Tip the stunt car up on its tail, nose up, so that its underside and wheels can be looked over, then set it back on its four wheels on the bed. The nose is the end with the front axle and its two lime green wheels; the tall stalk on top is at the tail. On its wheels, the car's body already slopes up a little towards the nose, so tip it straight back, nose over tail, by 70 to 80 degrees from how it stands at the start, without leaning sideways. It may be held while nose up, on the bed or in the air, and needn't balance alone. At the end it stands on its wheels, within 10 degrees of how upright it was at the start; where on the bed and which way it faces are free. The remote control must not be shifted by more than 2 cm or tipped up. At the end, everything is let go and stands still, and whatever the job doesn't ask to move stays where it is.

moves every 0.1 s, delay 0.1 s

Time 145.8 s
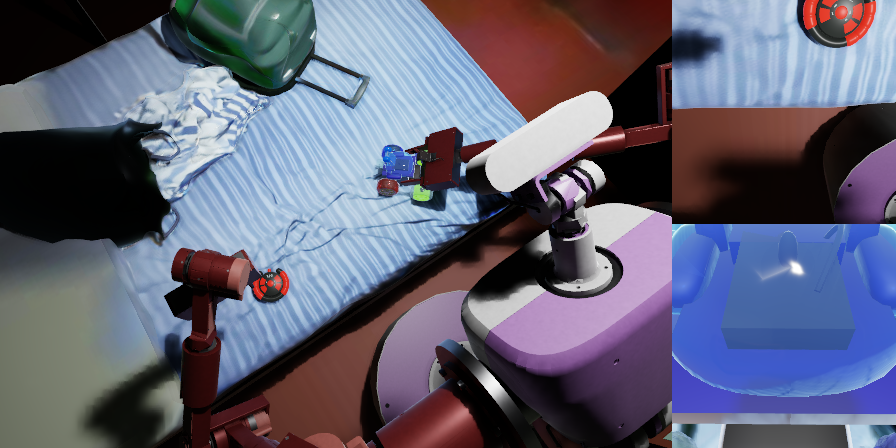C573 R553793383428568511516501599094e691704372 L445734282499600498585501553092e443714213

R507486497
R511478498
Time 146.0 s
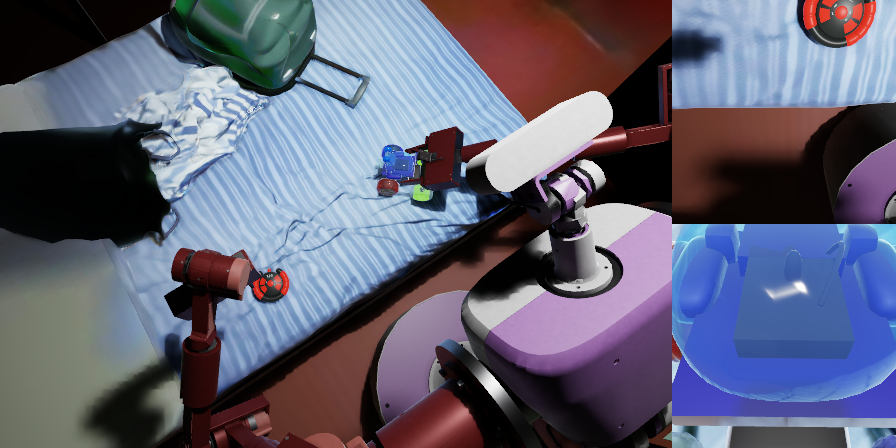C573 R553791382428568511516501599094e692704372 L445734282499600498585501553092e443714213

R515468498
R519461498
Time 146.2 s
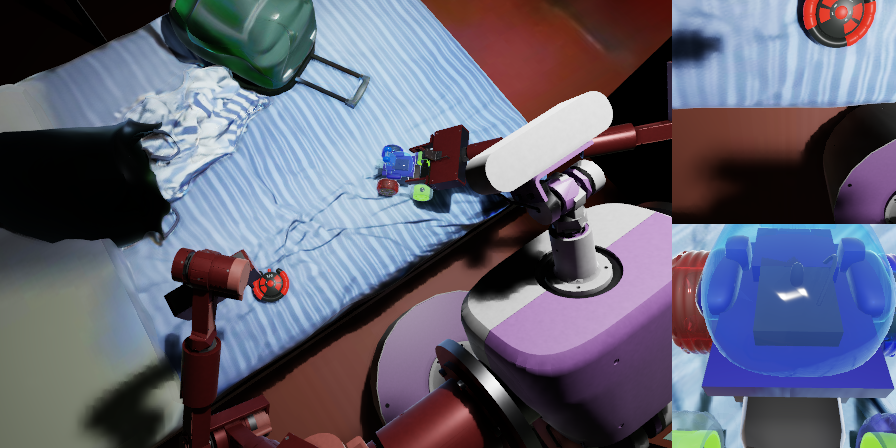C573 R556786381428568511516501599094e696701373 L445734282499600498585501553092e443714213

R520458498
R520459498e524475504
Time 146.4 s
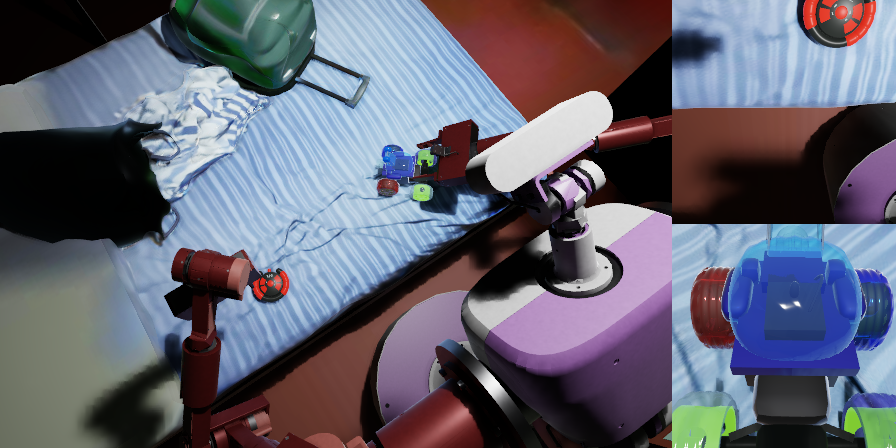C573 R560777380428568511516501599094e701695374 L445734282499600498585501553092e443714213

R515470499e518482502
R510482500
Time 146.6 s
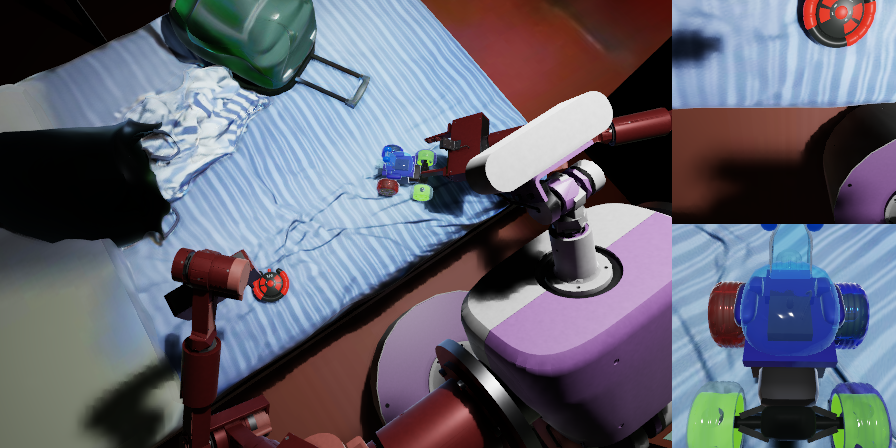C573 R564769380428568511516501599094e706690375 L445734282499600498585501553092e443714213

R505491500
R501498500
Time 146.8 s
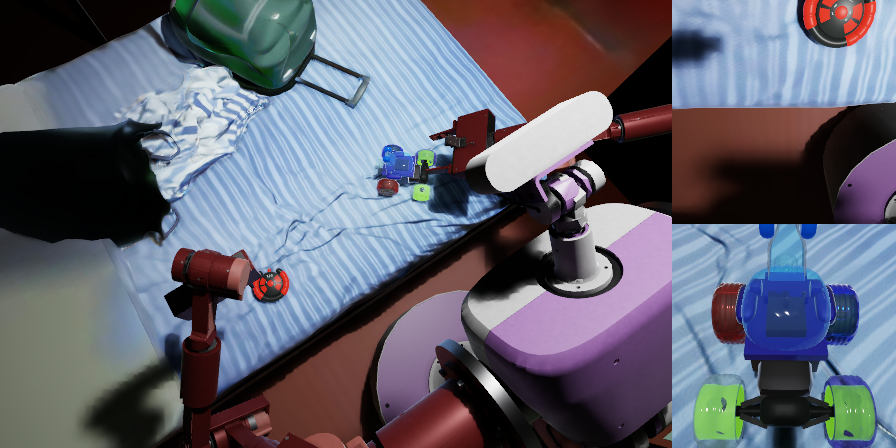C573 R566766380428568511516501599094e708688376 L445734282499600498585501553092e443714213

hold
hold
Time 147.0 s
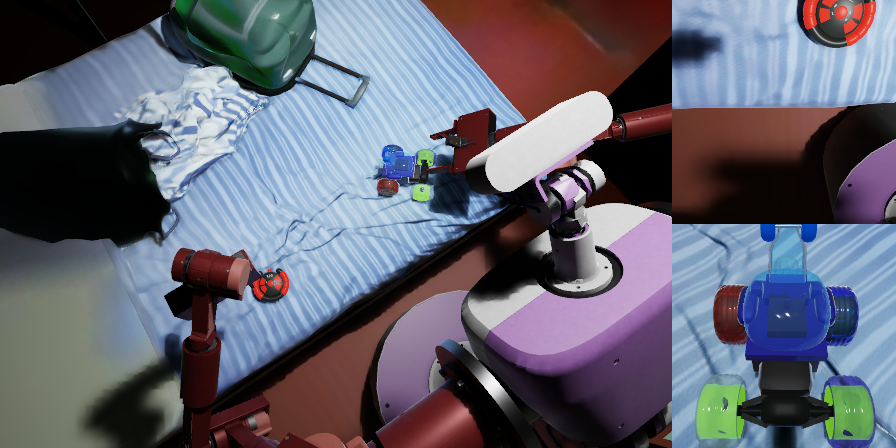C573 R566765380428568511516501599094e708688376 L445734282499600498585501553092e443714213

hold
hold
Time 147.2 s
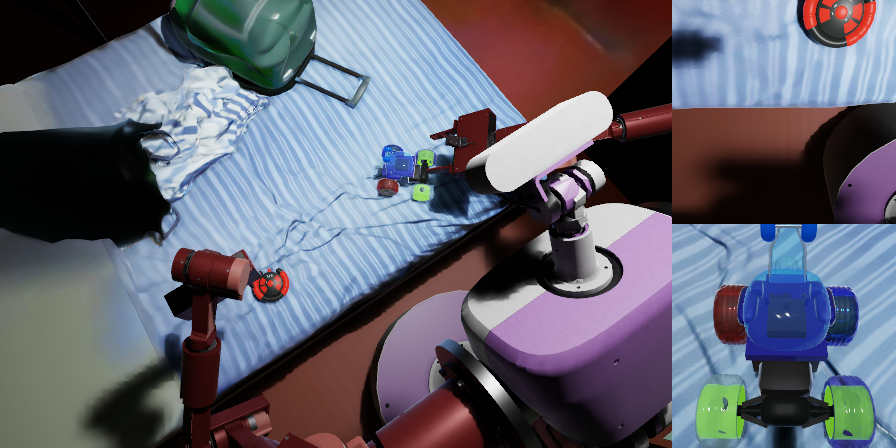C573 R566765380428568511516501599094e708688376 L445734282499600498585501553092e443714213

hold
hold
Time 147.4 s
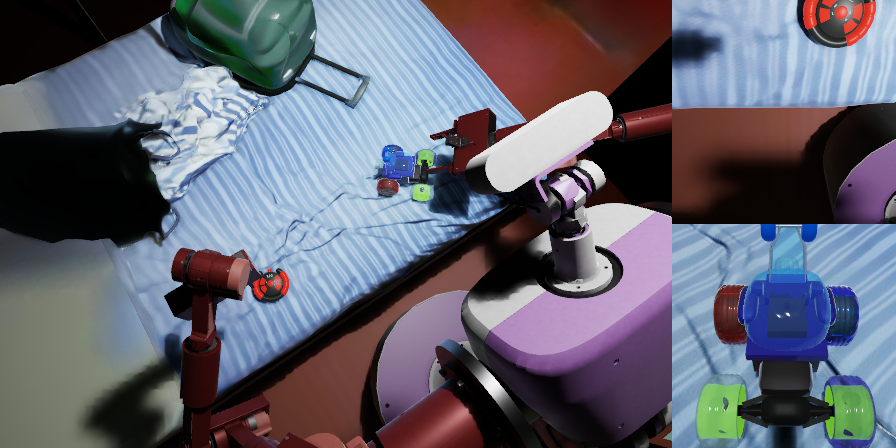C573 R566765380428568511516501599094e708688376 L445734282499600498585501553092e443714213

hold
hold
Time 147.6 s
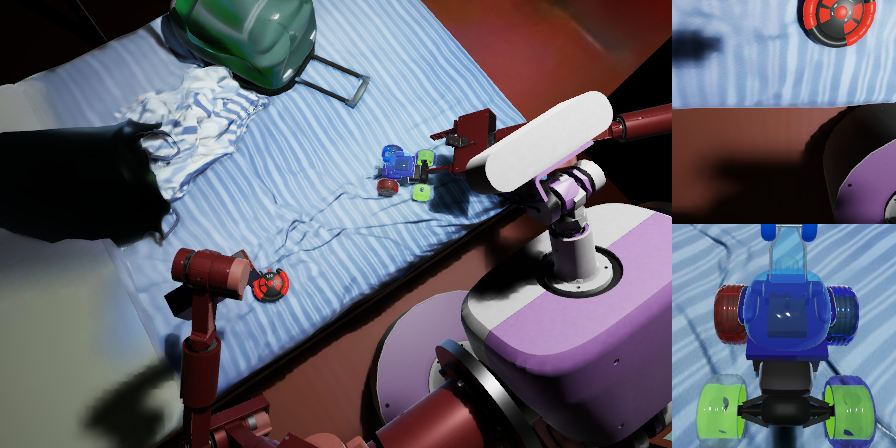C573 R566765380428568511516501599094e708688376 L445734282499600498585501553092e443714213

hold
hold
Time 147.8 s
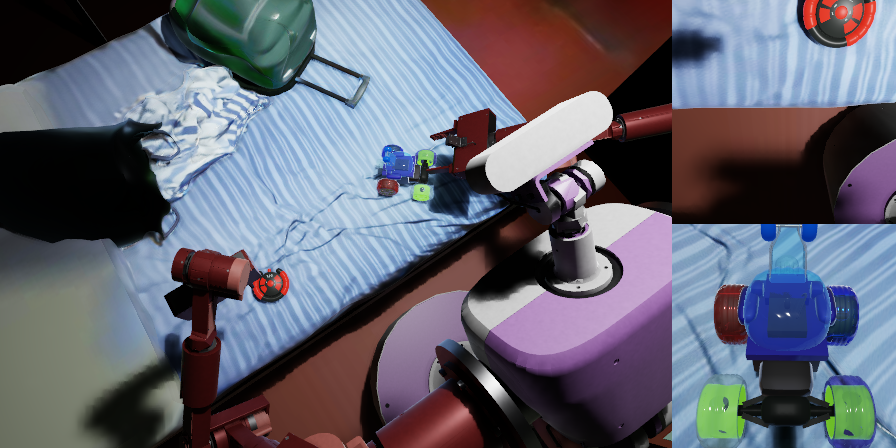C573 R566765380428568511516501599094e708688376 L445734282499600498585501553092e443714213

hold
hold
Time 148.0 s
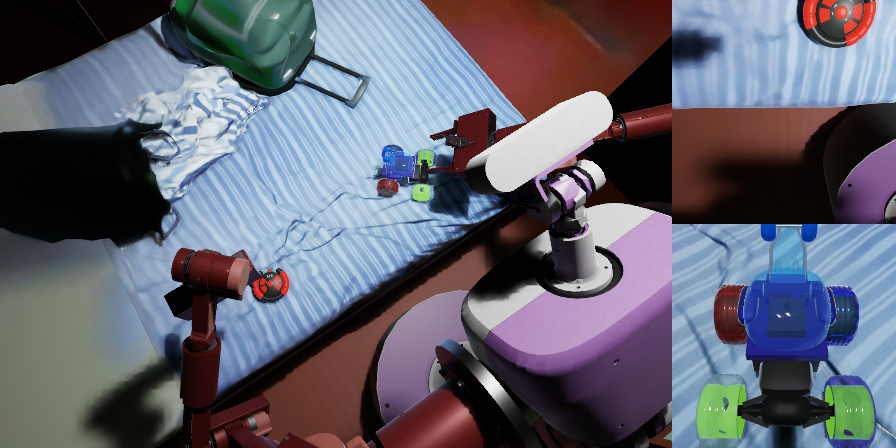C573 R566765380428568511516501599094e708688376 L445734282499600498585501553092e443714213

done
